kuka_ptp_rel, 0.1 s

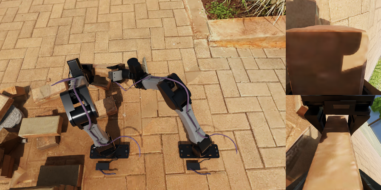R joints 40 137 91 32 -34 -59, 425 249 141, 26 95 -19, 64 -2 77, 51. L joints 23 100 60 -3 17 -71, 449 368 130, 76 0 -64, 64 -6 76, 50. Camera -170 34 966, 47 2 -88, 0 -100 -2

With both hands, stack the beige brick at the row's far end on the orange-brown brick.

R: PTP_REL {A1 -0.02, A2 -0.40, A3 0.27, A4 -0.90, A5 -0.05, A6 0.15}
R: GRIP(10.2)
L: PTP_REL {A1 0.03, A2 -0.25, A3 0.68, A4 -1.39, A5 0.00, A6 0.02}
L: GRIP(10.2)
